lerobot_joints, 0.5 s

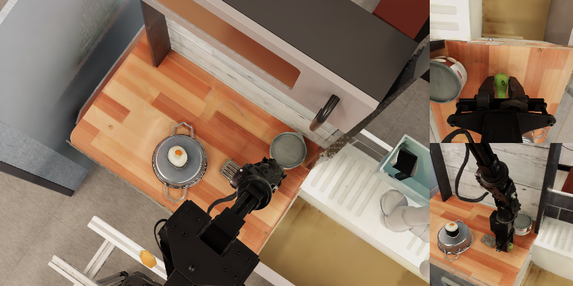R joints -3 29 35 2 28 -100, 271 -15 24, -2 0 -100, -99 -10 2, 20. Camera 158 -7 1064, 13 9 -99, 59 -81 0
{"j1.pos": -3.2, "j2.pos": 29.0, "j3.pos": 35.4, "j4.pos": 1.5, "j5.pos": 27.7, "j6.pos": -99.8, "grip.pos": 39}

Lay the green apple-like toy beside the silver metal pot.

{"j1.pos": 18.1, "j2.pos": 24.8, "j3.pos": 24.3, "j4.pos": 2.2, "j5.pos": 42.3, "j6.pos": -87.2, "grip.pos": 6}
